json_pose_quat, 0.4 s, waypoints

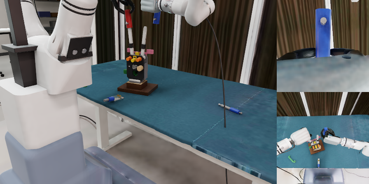R 480 -49 401, 91 31 -27, -29 95 10, 23, tips -9 99 119, -26 118 148, -24 69 86, -40 74 73, -55 78 62. L 443 102 378, 51 6 -86, 30 -95 11, 23, tips -13 96 118, 3 119 150, 10 72 83, 28 75 80, 45 79 71. Camera -314 -648 377, 70 63 -35, 67 -74 0
{"right": {"position": [0.480, -0.049, 0.401], "rotation": [0.589, -0.089, 0.793, 0.129], "gripper": 0.023, "thumb": [-0.009, 0.099, 0.119], "index": [-0.026, 0.118, 0.148], "middle": [-0.024, 0.069, 0.086], "ring": [-0.040, 0.074, 0.073], "little": [-0.055, 0.078, 0.062]}, "left": {"position": [0.443, 0.102, 0.378], "rotation": [0.013, 0.950, 0.160, 0.269], "gripper": 0.023, "thumb": [-0.013, 0.096, 0.118], "index": [0.003, 0.119, 0.150], "middle": [0.010, 0.072, 0.083], "ring": [0.028, 0.075, 0.080], "little": [0.045, 0.079, 0.071]}}

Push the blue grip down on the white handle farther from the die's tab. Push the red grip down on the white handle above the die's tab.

{"right": {"position": [0.480, -0.050, 0.401], "rotation": [0.589, -0.088, 0.793, 0.128], "gripper": 0.000, "index": [-0.026, 0.117, 0.147]}, "left": {"position": [0.444, 0.101, 0.356], "rotation": [0.011, 0.950, 0.161, 0.267], "gripper": 0.000, "thumb": [-0.013, 0.096, 0.119], "index": [0.003, 0.119, 0.149]}}
